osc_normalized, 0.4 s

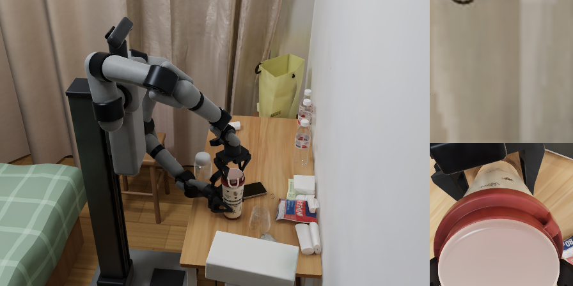R 383 -90 200, 4 0 -100, 73 68 3, 72. L 396 -97 60, 86 -52 0, -52 -86 0, 70. Camera 474 -1535 1319, -9 82 -56, 99 11 0

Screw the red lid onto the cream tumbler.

[0.000, 0.001, -0.048, 0.000, 0.000, 0.000, 0.31, 0.000, 0.000, 0.000, 0.000, 0.000, 0.000, 0.34]
